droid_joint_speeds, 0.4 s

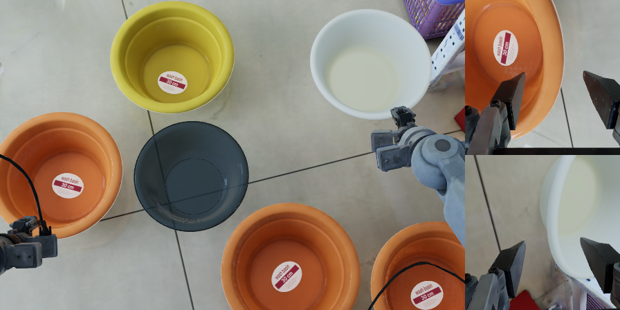R joints -41 41 -13 79 -37 -12 -36, 570 -377 157, 58 -1 -82, 81 15 57, 54. L joints 87 -32 -28 -102 28 7 50, 346 400 158, 33 -13 -94, -94 0 -33, 55. Camera 92 10 1440, 31 -1 -95, -4 -100 0

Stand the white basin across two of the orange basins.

[0.01, 0.01, 0.00, -0.03, 0.00, 0.01, 0.00, 0.46, 0.00, 0.00, 0.00, 0.00, 0.00, 0.00, 0.00, 0.46]
